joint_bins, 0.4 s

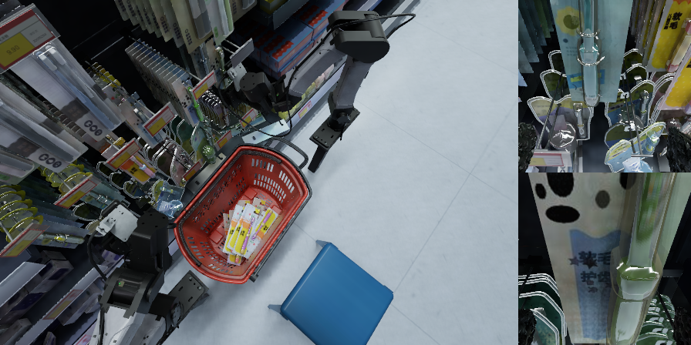R joints 47 92 33 39 44 13, 354 -204 556, 97 -1 -25, 0 -100 3, 85. L joints -61 42 30 -31 -52 -36, 218 284 605, 91 -1 -42, -1 -100 0, 83. Camera -117 162 1239, 24 -27 -93, -75 -66 0

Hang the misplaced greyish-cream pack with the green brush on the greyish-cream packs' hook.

123 135 135 127 126 128 228 128 128 128 128 128 128 229
